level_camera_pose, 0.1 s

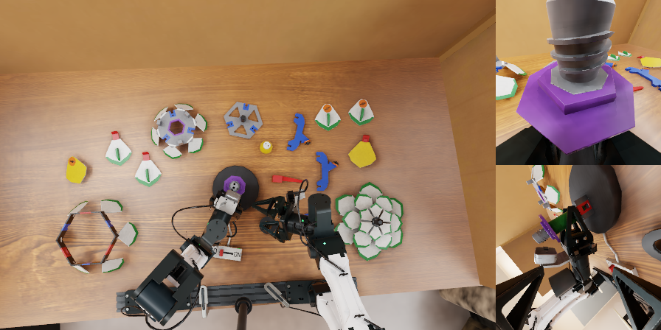R 52 990 -23, -88 43 21, 25 78 -58, 96. L -25 1052 68, 39 28 88, 91 -2 -40, 30. Camera 1115, 1 99 12, 100 -1 0
R513747244412543521525578442096 L494763267539528588591498460030

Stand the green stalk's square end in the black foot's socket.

L492762269536527589593500463024
